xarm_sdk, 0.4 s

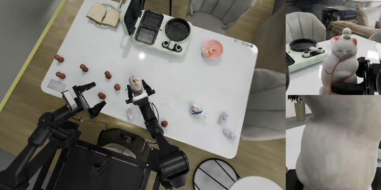R 374 34 168, 74 66 -8, 67 -74 4, 61. L 248 155 295, 80 -60 -8, -60 -80 -3, 77. Camera 177 -74 944, 20 7 -98, 34 -94 0
right.set_servo_cartesian([373.9, 33.9, 168.3, 155.0, -84.7, 66.9])
right.set_gripper_position(619)
left.set_servo_cartesian([247.8, 154.9, 295.2, -159.8, -85.2, -57.0])
left.set_gripper_position(785)

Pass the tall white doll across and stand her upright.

right.set_servo_cartesian([390.5, 35.1, 140.9, -53.8, -89.4, -87.2])
right.set_gripper_position(201)
left.set_servo_cartesian([216.1, 247.8, 231.6, -146.2, -78.9, -45.5])
left.set_gripper_position(796)
